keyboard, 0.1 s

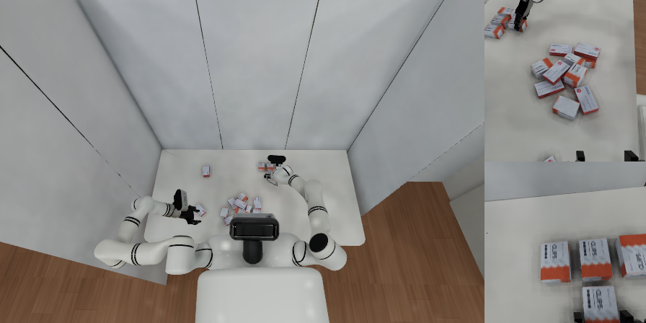R 140 1369 678, -11 91 40, 99 12 0, 48. L -254 1237 398, 53 84 12, 21 0 -98, 50. Camera 1396, -2 87 50, 100 2 0

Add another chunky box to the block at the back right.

R> r6 z2
